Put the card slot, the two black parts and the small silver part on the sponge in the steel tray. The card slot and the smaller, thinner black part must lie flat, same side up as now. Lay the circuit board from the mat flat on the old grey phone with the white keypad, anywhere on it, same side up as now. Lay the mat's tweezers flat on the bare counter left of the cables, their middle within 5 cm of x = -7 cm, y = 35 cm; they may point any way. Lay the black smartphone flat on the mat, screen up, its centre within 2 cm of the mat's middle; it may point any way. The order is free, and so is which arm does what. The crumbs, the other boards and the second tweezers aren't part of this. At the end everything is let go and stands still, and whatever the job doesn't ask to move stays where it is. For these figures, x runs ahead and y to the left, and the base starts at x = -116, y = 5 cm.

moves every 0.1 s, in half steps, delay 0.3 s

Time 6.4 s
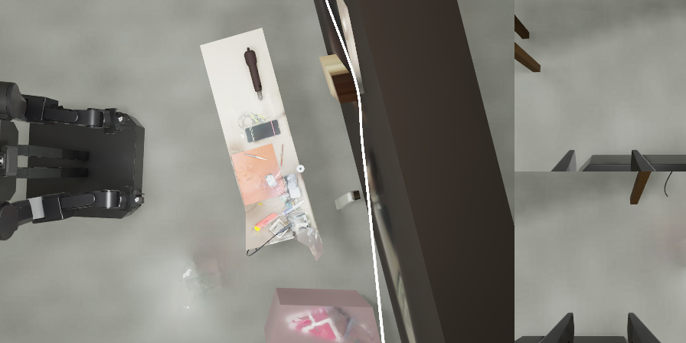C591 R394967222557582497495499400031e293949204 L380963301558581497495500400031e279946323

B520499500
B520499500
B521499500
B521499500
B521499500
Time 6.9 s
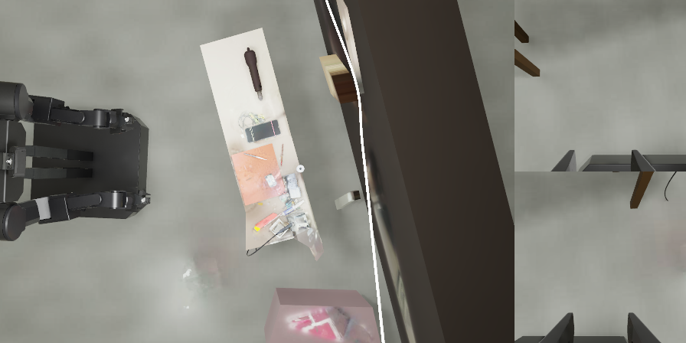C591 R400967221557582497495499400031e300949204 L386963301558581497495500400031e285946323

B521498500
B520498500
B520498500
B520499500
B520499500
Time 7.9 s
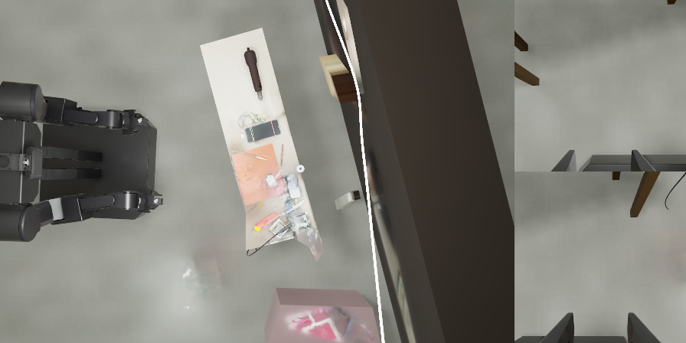C591 R413967220557582497495500400031e312949203 L399963300558581497495500400031e298946322

B520498500
B520498500
B520498500
B520499500
B520499500
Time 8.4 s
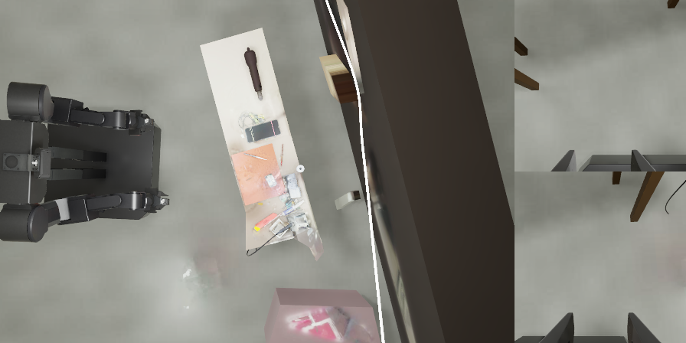C591 R419967220557582497495500400031e319949202 L405963300558581497495500400031e304946321

B521499500
B521499500
B521499500
B521499500
B520499500
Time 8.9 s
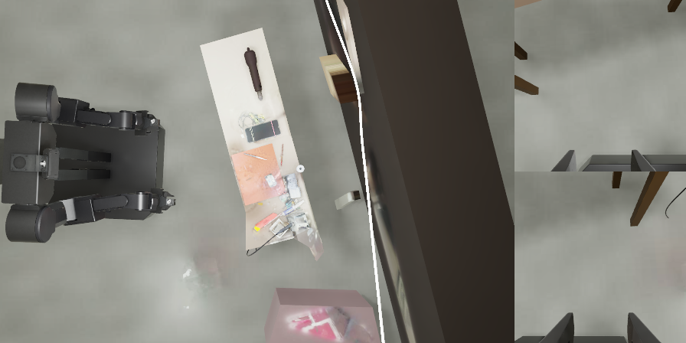C591 R425967220557582497495500400031e325949202 L411963299558581497495500400031e310946321

B520498500
B520498500
B520498500
B521499500
B521499500
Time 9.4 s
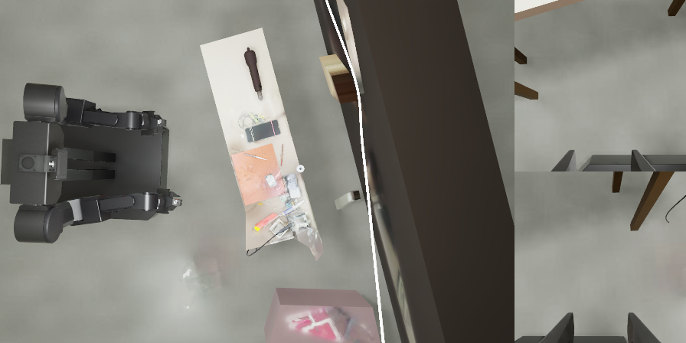C591 R432967219557582497495500400031e331949202 L418963299558581497495500400031e317946321

B521499500
B520499500
B520499500
B520499500
B520498500
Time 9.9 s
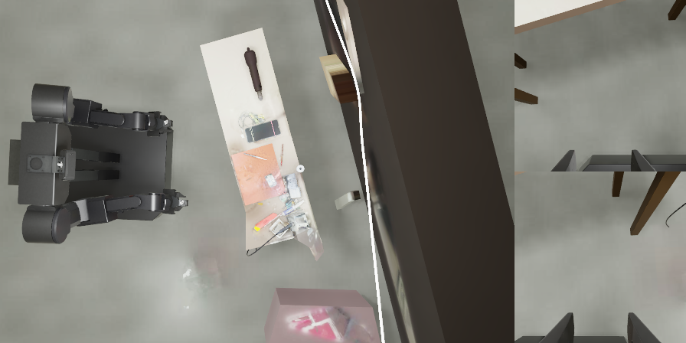C591 R438967219557582497495500400031e338949201 L424963298558581497495500400031e323946320

B521498500
B521498500
B521499500
B521499500
B520499500
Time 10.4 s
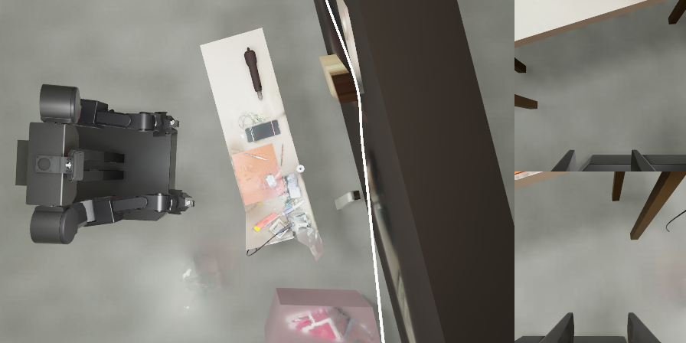C591 R444967218557582497495500400031e344949201 L430963298558581497495500400031e329946320

B520499500
B520499500
B520499500
B520499500
B521498500
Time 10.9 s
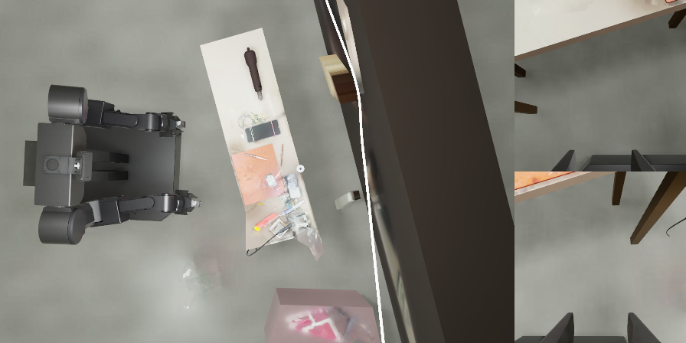C591 R451967218557582497495500400031e350949200 L437963298558581497495500400031e336946319

B521498500
B521498500
B521499500
B520499500
B520499500
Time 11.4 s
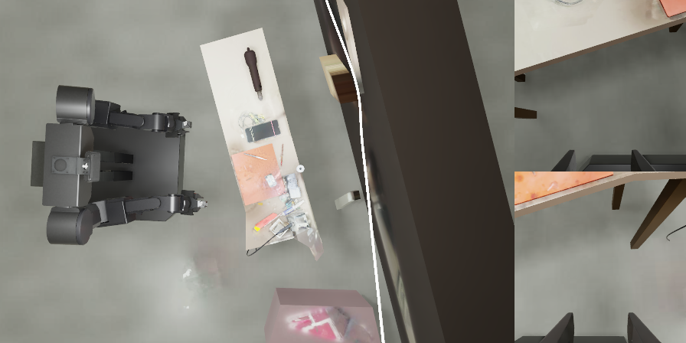C591 R457967217557582497495500400031e356949200 L443963297558581497495500400031e342946319

B520499500
B520499500
B520499500
B521499500
B521498500
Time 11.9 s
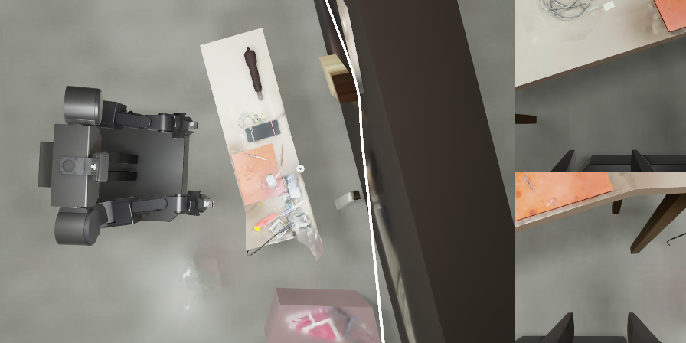C591 R463967217557582497495500400031e363949199 L449963297558581497495500400031e348946318

B521498500
B521498500
B520499500
B520499500
B520499500
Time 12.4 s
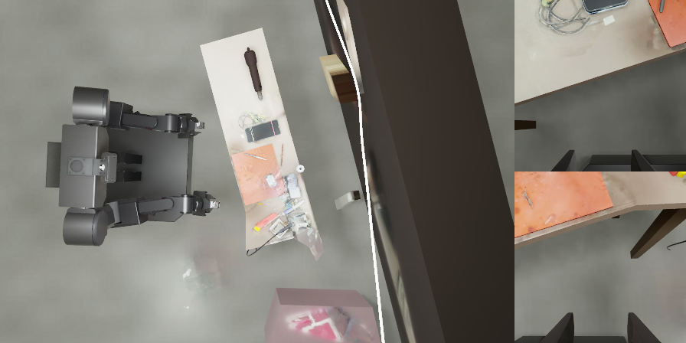C591 R470967216557582497495500400031e369949199 L456963296558581497495500400031e355946318

B520499500
B521499500
B521499500
B521498500
B521498500
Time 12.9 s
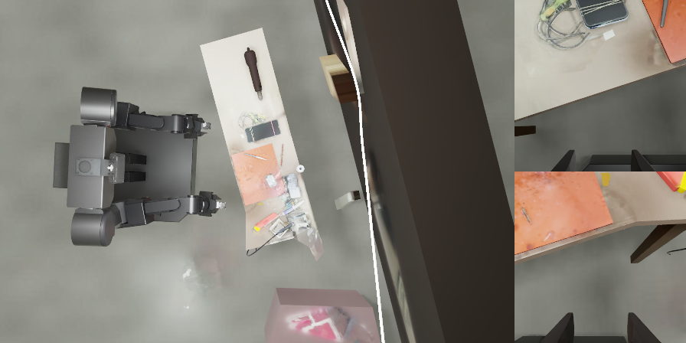C591 R476967216557582497495500400031e375949198 L462963296558581497495500400031e361946318

B520498500
B520499500
B520499500
B520499500
B521499500
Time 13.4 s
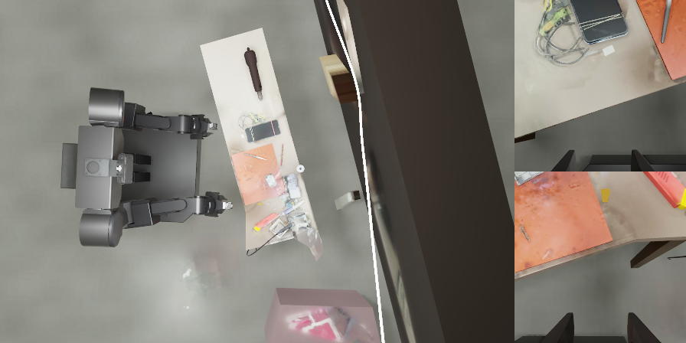C591 R482967216557582497495500400031e382949198 L468963295558581497495500400031e367946317

B521499500
B521499500
B521499500
B520498500
B520498500
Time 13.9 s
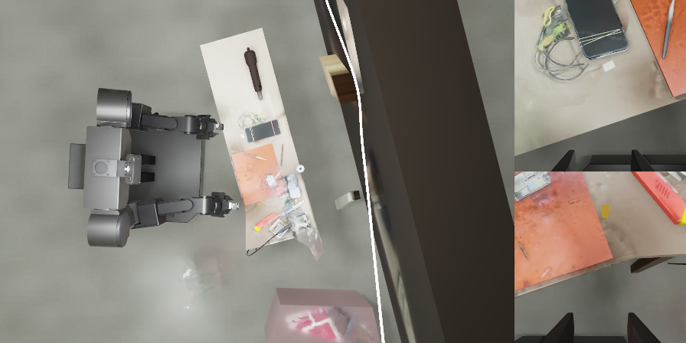C591 R489967215557582497495500400031e388949198 L474963295558581497495500400031e374946317

B520498500
B520499500
B520499500
B521499500
B521499500
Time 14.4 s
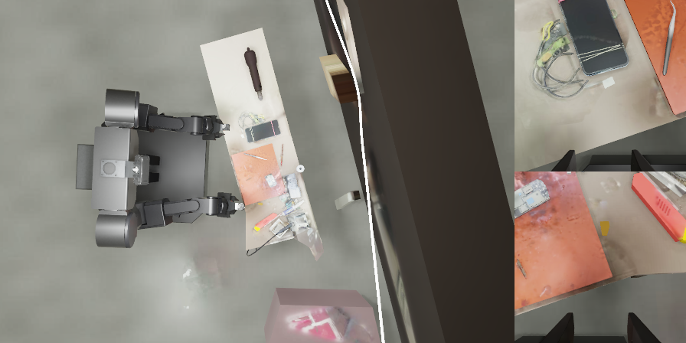C591 R495967215557582497495500400031e394949197 L481963294558581497495500400031e380946316

B521499500
B520499500
B520499500
B520498500
B520498500
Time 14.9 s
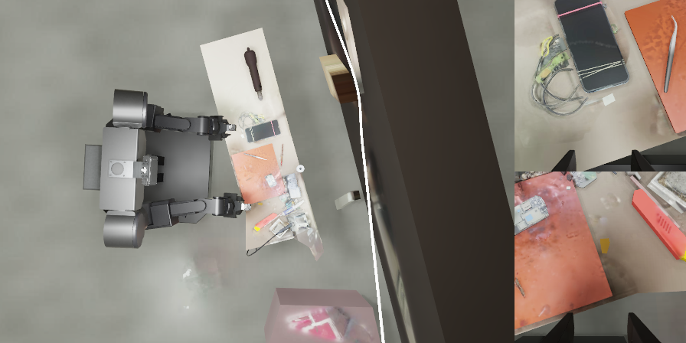C591 R501967214557582497495500400031e401949197 L487963294558581497495500400031e386946316

B521498500
B521499500
B521499500
B521499500
B520499500
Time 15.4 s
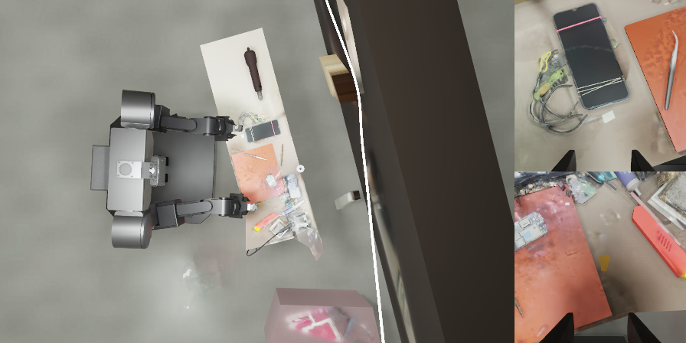C591 R508967214557582497495500400031e407949196 L493963294558581497495500400031e393946315

B520499500
B520499500
B520499500
B520498500
B520498500
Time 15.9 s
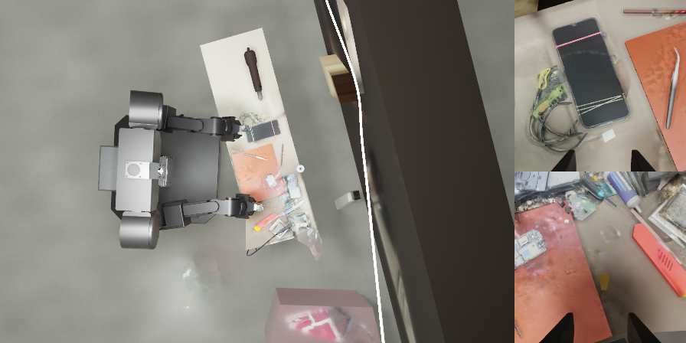C591 R514967214557582497495500400031e413949196 L500963293558581497495500400031e399946315

B521498500
B521499500
B516499500
B511499500
B506499500
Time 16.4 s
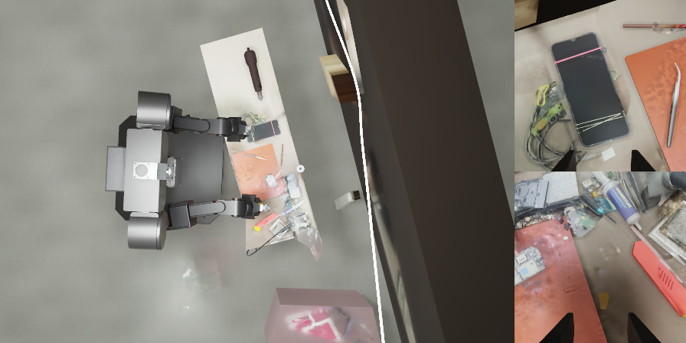C591 R520967213557582497495500400031e419949195 L506963293558581497495500400031e405946314

hold
hold
hold
hold
R507512514500492496500
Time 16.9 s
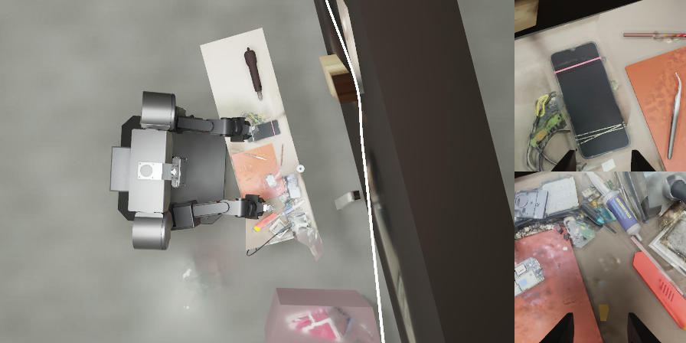C591 R523967213557582497495500400031e422949195 L508963293558581497495500400031e408946314

R511522527500484492500
R516544543500474492500
R519566553499468490500
R523584563499462490500e526494457
R526592573501456488500e542494456
R533586564499458488500
R533582554501464490500
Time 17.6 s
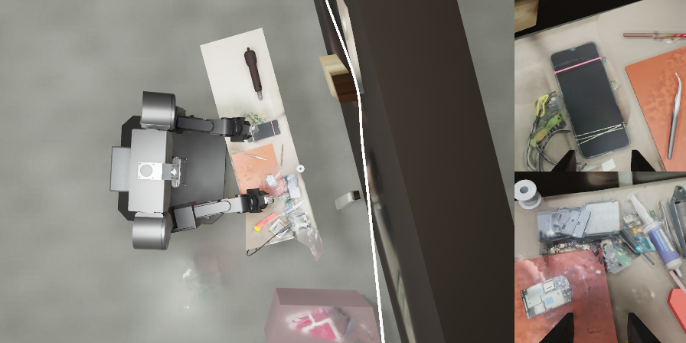C591 R528974226568572515519502402031e425949191 L508963293558581497495500400031e408946314

R524574539500476494500
R513576517498486502500
R506560508498492502500
R506546502
R506530500
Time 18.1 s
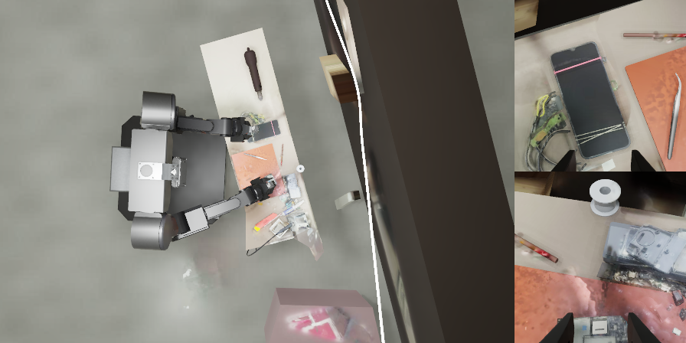C591 R535990240569562536546500411031e434947185 L508963293558581497495500400031e408946314

R506522504
R506514506
R504510508
R506504508
R506502508
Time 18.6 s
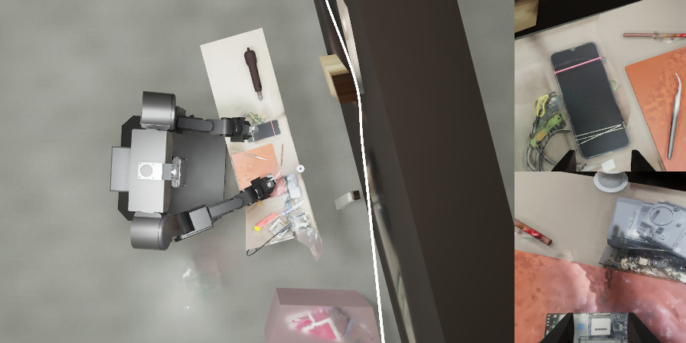C591 R535998239568564536547500412031e437947185 L508963293558581497495500400031e408946314

R506500506
R506498506
R506498508
R506498508
R504498506
R500500506
R500500506
